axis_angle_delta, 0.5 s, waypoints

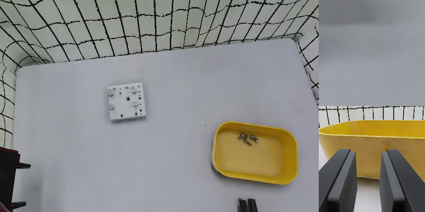R 286 -148 56, 100 2 -1, 2 -100 -4, 14. L 378 433 132, 0 0 -100, 100 -2 0, 78. Camera 376 111 720, 30 -5 -95, -7 -100 3

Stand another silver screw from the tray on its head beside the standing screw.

right position: 3.4 -2.9 6.0; rotation: 0.94 0.35 -0.06 41.2; gripper: 2.2
